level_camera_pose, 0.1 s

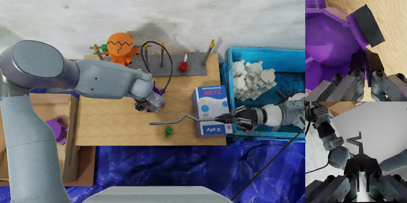R 216 741 153, -100 2 -6, 5 -39 -92, 7. L -54 976 260, 1 100 -1, -51 0 -86, 4. Camera 1184, -2 96 28, 100 2 0
R554685288400502494505461408007 L487744315501600499449500414004

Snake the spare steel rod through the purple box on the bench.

R554685288400502493505461408000 L486743315501600499450500414000
